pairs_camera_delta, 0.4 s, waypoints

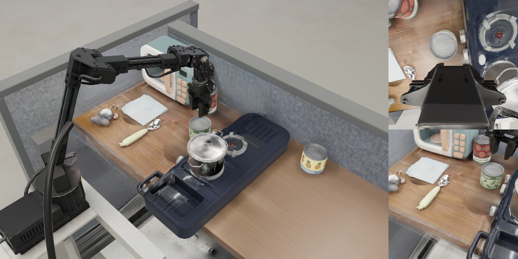R 12 -55 1031, -1 73 69, 56 57 -60, 27. Camera 787, 0 -74 -68

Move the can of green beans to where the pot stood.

position x=-15 y=+2 z=+73 rotation rx=-0.5 ry=-1.4 rz=-1.2 grip=+1
